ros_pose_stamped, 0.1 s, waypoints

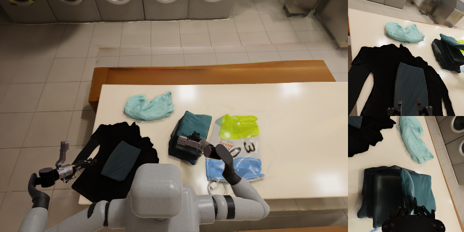R 423 -175 238, 66 33 -67, 75 -34 57, 10. L 326 416 187, 53 -55 -65, -38 -84 40, 35. Camera -90 -41 1351, 51 -3 -86, -5 -100 0
right_pose: {position: {x: 0.4233, y: -0.1754, z: 0.2382}, orientation: {x: 0.717, y: 0.568, z: 0.395, w: 0.085}}
right_gripper: {position: 0.0095}
left_pose: {position: {x: 0.3259, y: 0.4155, z: 0.1868}, orientation: {x: 0.901, y: -0.114, z: 0.327, w: 0.262}}
left_gripper: {position: 0.0350}

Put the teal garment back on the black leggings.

right_pose: {position: {x: 0.4003, y: -0.1660, z: 0.2073}, orientation: {x: 0.728, y: 0.566, z: 0.382, w: 0.065}}
right_gripper: {position: 0.0000}
left_pose: {position: {x: 0.3262, y: 0.4162, z: 0.1865}, orientation: {x: 0.900, y: -0.114, z: 0.325, w: 0.267}}
left_gripper: {position: 0.0362}
